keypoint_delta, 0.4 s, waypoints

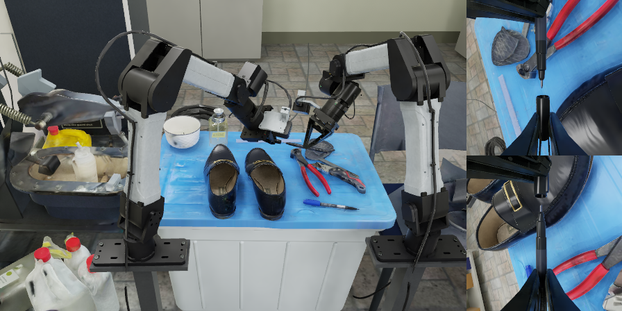R 203 594 908, -58 74 -34, 34 60 73, 9. L 108 597 938, 56 79 27, -34 51 -79, 10. Camera 702, 0 57 82, 100 0 0

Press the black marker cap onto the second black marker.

R500500499502506509496495497 L505500498506494507499504490
